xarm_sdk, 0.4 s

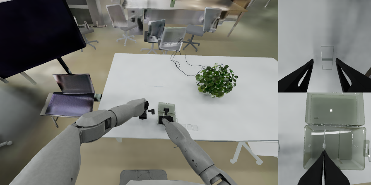R 533 -166 46, 41 -7 -91, -17 -99 0, 1. L 581 22 39, 2 1 -100, -100 2 -2, 63. Base. Camera 159 59 956, 60 -1 -80, 0 -100 1
right.set_servo_cartesian([533.3, -166.0, 46.0, 180.0, -24.7, -9.8])
right.set_gripper_position(10)
left.set_servo_cartesian([581.4, 22.3, 39.1, -178.7, 0.6, -91.1])
left.set_gripper_position(599)
base.move(0.0, 0.0, 0.0)

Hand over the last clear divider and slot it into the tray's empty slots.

right.set_servo_cartesian([531.0, -164.9, 46.8, 180.0, -24.4, -9.7])
right.set_gripper_position(0)
left.set_servo_cartesian([579.2, 20.8, 28.0, -179.1, 0.1, -90.6])
left.set_gripper_position(602)
